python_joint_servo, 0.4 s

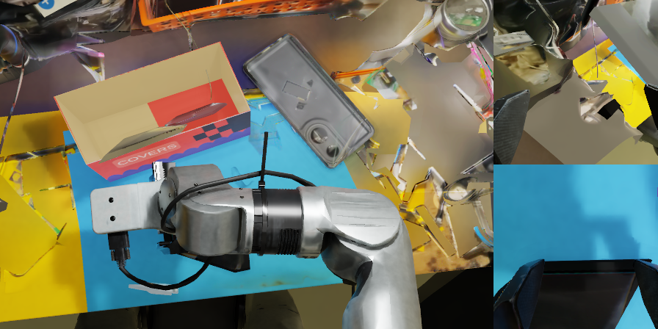R joints -69 -16 72 -6 29 75 33, 216 32 15, -1 22 -98, 99 11 1, 68. L joints 57 70 89 -3 -47 42 -82, 160 354 254, 70 -40 -59, -47 -88 4, 82. Camera 134 6 846, 17 -9 -98, 0 -100 9
right.servo_j([-1.204, -0.286, 1.257, -0.111, 0.508, 1.308, 0.576])
right.gripper.move(0.068)
left.servo_j([0.988, 1.214, 1.555, -0.046, -0.818, 0.734, -1.433])
left.gripper.move(0.082)

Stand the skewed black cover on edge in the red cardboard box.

right.servo_j([-1.130, -0.395, 1.218, -0.187, 0.529, 1.363, 0.534])
right.gripper.move(0.069)
